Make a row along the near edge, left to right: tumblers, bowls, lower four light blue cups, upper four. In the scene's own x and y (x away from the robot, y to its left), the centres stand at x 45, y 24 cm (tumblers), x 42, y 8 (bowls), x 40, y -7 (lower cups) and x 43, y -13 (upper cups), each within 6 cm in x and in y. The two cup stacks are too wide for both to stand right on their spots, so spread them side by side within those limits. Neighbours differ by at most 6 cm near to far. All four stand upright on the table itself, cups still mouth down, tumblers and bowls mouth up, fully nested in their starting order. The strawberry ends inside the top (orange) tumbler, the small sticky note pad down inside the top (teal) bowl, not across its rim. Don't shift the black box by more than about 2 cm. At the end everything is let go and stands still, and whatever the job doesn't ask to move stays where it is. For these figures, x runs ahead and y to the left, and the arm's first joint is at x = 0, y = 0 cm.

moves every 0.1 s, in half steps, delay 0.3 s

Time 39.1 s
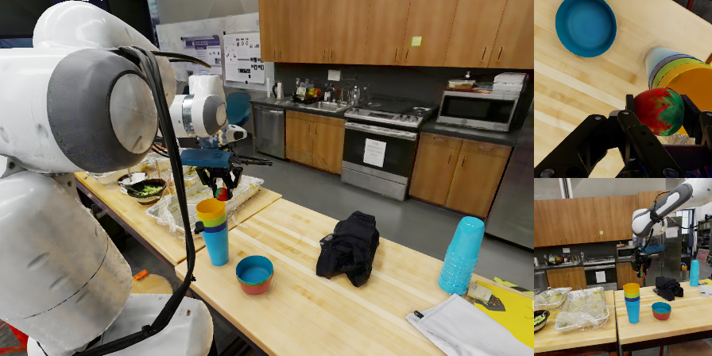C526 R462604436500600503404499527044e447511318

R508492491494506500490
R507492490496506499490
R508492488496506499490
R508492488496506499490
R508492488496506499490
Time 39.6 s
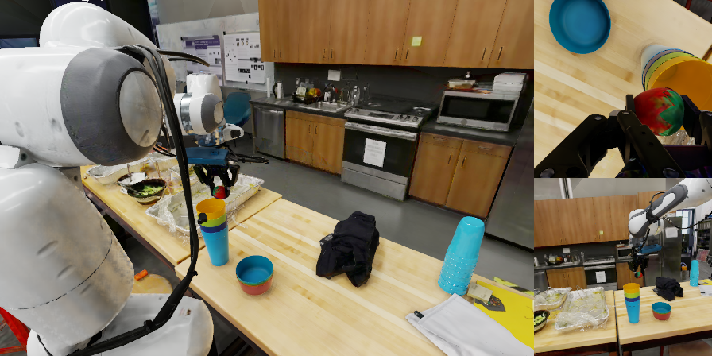C526 R460604438500600502404499527044e447511321

R508492488496506499490
R508492491496506499490
R508494494
R507496495
R507498495
R508498497
R508498497
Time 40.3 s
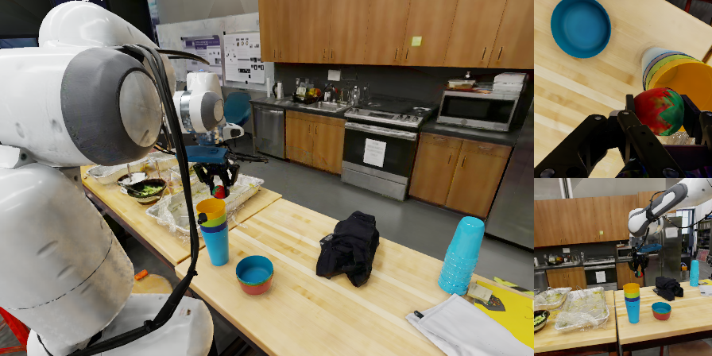C526 R460603437500600500404500529044e447511321

R508498497
R508500497
R508500497
R508500497
R507500498
R507500498
R506500497
R506500497
R506500497
R506500497
R506500497
R504500498
R504500498
R504500498
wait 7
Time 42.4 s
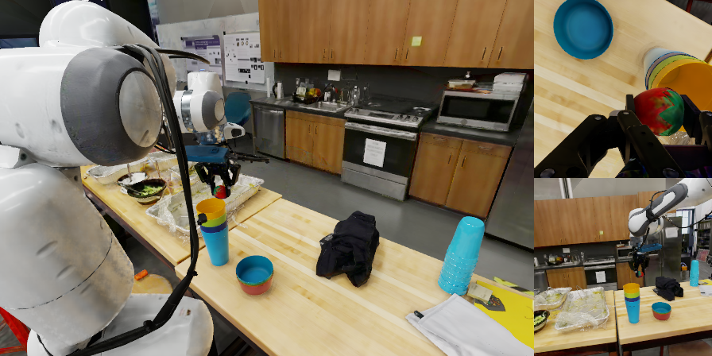C526 R461603437500600500405500530044e447511321

R479506514
R460512529
R439524544
R422534559
R431552559
R446566554
R467570543
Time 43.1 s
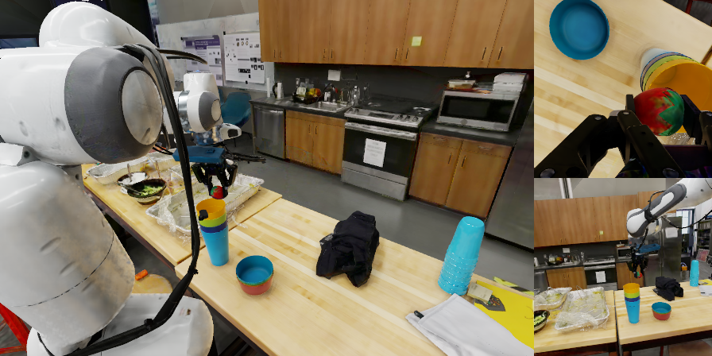C526 R457604438501600499405501530044e447511322

R480566531
R486558522
R485550516504500504490
R486548512506500503490
R486546509506500503490
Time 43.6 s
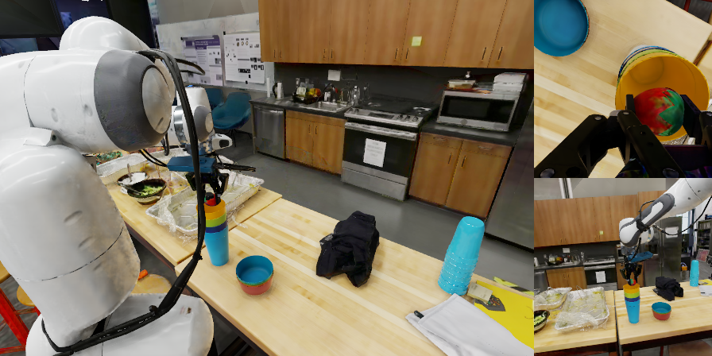C526 R451613444502600498405502530044e446512331

R488548508506500503490
R488548508
R488538508
R489526506
R489516506504500504514
